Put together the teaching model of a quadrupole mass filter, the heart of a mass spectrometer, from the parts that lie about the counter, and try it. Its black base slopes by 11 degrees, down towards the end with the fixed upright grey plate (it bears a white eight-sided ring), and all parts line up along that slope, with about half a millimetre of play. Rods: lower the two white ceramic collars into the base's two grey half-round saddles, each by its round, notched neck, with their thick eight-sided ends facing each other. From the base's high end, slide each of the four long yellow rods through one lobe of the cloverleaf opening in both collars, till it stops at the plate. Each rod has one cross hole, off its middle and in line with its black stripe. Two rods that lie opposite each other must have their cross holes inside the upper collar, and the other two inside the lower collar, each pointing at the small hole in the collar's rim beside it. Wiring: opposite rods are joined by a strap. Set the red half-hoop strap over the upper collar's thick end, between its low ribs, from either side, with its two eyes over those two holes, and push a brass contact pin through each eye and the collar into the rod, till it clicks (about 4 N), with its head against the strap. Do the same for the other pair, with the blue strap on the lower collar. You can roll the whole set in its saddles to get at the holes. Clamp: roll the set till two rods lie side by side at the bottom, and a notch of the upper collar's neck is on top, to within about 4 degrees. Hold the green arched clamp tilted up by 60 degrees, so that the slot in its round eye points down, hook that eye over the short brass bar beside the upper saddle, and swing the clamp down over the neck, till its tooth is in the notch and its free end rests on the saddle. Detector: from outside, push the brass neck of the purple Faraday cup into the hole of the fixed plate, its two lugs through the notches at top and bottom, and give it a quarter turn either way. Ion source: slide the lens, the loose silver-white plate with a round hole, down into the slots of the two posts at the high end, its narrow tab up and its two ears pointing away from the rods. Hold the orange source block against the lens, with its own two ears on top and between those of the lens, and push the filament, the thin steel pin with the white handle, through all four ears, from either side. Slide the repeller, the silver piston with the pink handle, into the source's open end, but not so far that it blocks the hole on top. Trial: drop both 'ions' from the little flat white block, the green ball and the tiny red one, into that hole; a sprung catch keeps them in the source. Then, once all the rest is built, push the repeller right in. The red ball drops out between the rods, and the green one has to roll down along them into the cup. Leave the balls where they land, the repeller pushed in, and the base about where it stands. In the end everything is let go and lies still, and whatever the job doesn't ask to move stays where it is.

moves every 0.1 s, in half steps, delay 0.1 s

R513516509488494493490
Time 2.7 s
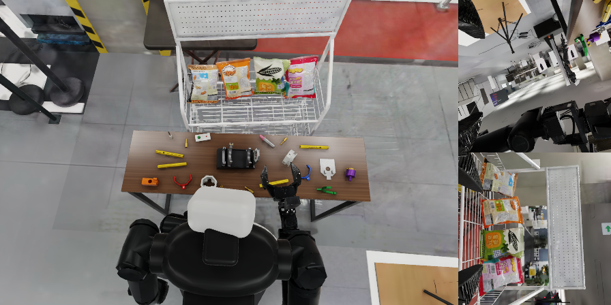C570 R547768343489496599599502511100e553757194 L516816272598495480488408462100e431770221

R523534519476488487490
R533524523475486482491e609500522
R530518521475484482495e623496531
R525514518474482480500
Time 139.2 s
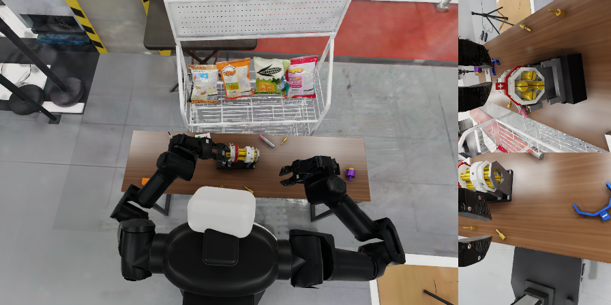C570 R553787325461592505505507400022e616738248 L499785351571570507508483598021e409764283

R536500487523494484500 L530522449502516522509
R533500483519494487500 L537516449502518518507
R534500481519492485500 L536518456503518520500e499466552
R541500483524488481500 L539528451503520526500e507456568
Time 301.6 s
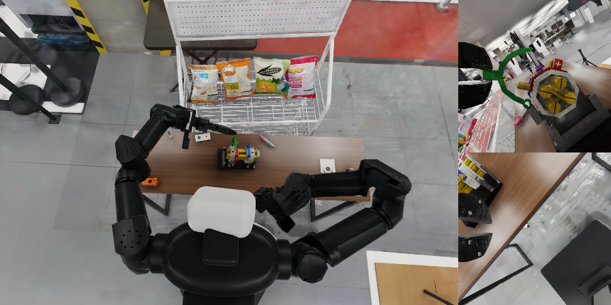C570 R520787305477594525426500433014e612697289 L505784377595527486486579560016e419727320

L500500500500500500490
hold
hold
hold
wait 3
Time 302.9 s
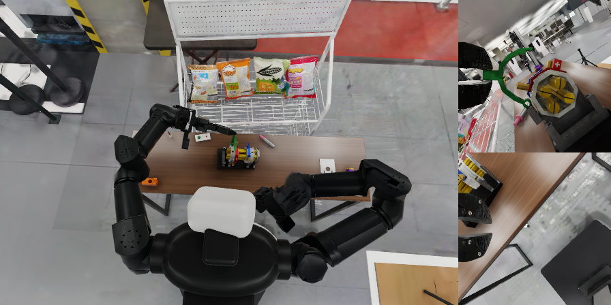C570 R520787305477594525426500433014e612697289 L505784377595528485486579560016e419727320

hold
L500502500
L500504500
L500504500
L500506500
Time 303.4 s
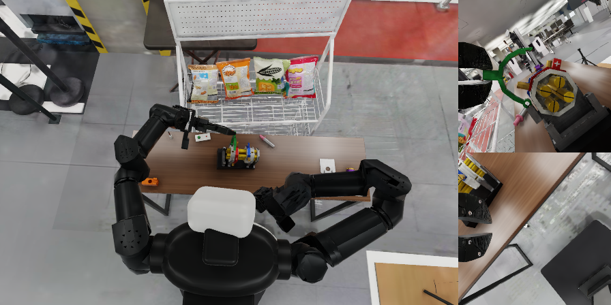C570 R520787305477594525426500433014e612697289 L505784377595528485486579560016e419727320

L500506500
L500508500
L500508500
L500510500
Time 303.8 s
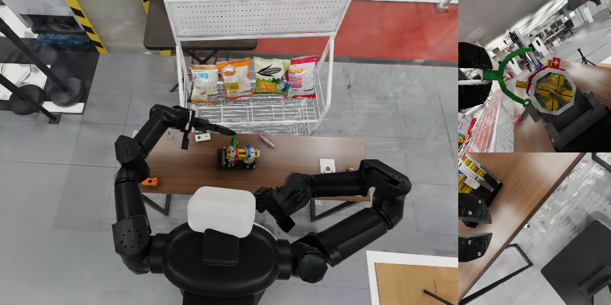C570 R520787305477594525426500433014e612697289 L505785377595528485486579560016e419727320

L500508500
L500508500
L500508500
L500506500
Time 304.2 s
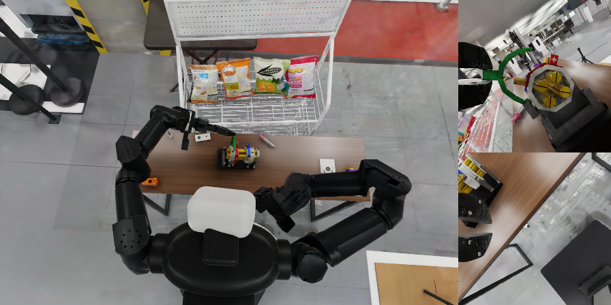C570 R520787305477594525426500433014e612697289 L504787377595528486486579560016e419728320

hold
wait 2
L501500496507502502490
L500498492515504502490
L499496488519504501490
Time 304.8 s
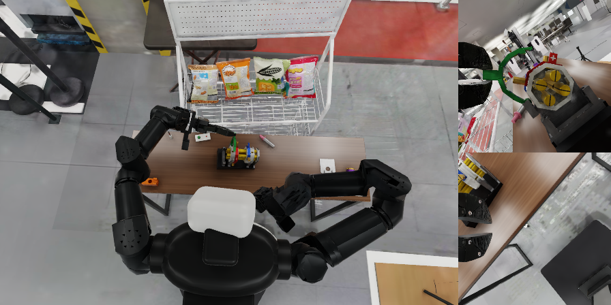C570 R520787305477594525426500433014e612697289 L505787376595529485486577563016e418728319

L498496486518502499490
L497498486518504499490
L497498486518504499490
L498498490515502500490
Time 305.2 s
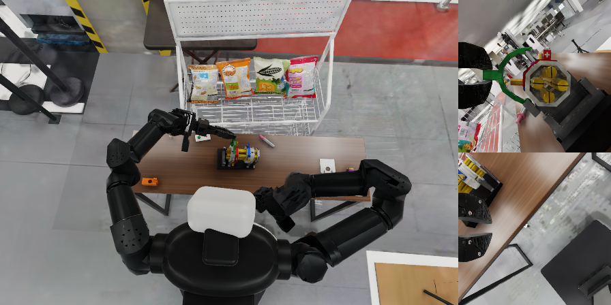C570 R520787305477594525426500433014e612697289 L505786374594531487488567573016e410729316

L497500488515502500490
L499500488516504500490
L498500490515502500490
L498500490515502500490
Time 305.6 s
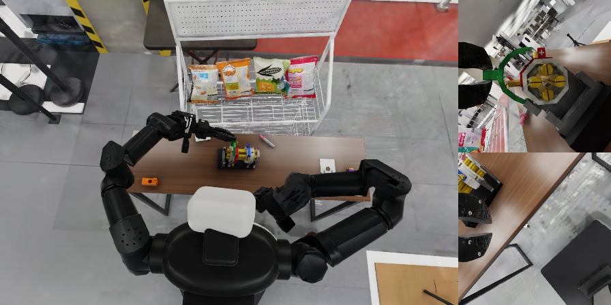C570 R520787305477594525426500433014e612697289 L505786372594532489489559580016e405729313

L497500488516504500490
L498500490515502500490
L498502490515502500490
L497502488516504500490
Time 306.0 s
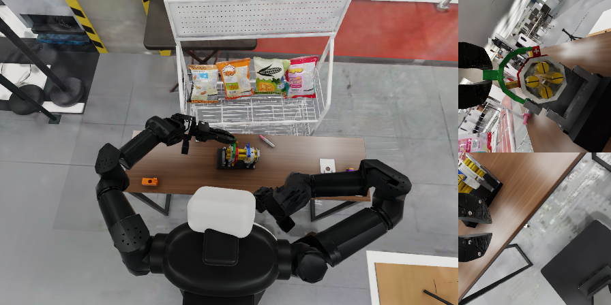C570 R520787305477594525426500433014e612697289 L505786370594534490491550586016e401730311

L498502490515502500490
L498502490515502500490
L497502488517502502490
L498502490515502500490
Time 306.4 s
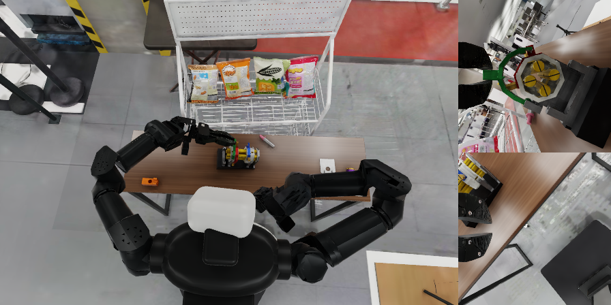C570 R520787305477594525426500433014e612697289 L505786367593535492493540592016e397730309

L498504490515502500490
L497504488516502500490
L496504491513502501490
L496504491515502500490
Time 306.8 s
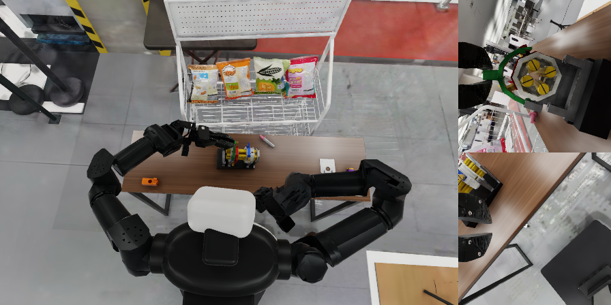C570 R520787305477594525426500433014e612697289 L505787365593535494495529595016e394731306

L498506490518504499490
L498504492513502501490
L496506493513502501490
L495506489517502502490
